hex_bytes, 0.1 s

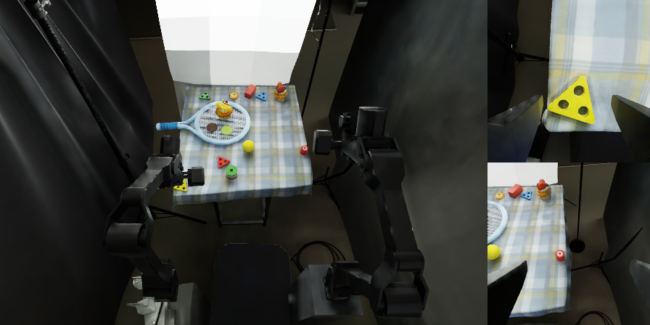R 272 644 486, -1 65 76, 100 3 -1, 86. L -226 887 478, -2 94 34, 100 0 7, 60. Camera 927, 0 85 53, 100 0 0

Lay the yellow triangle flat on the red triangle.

8008008008008008000007FB7F98048227F47B24DF
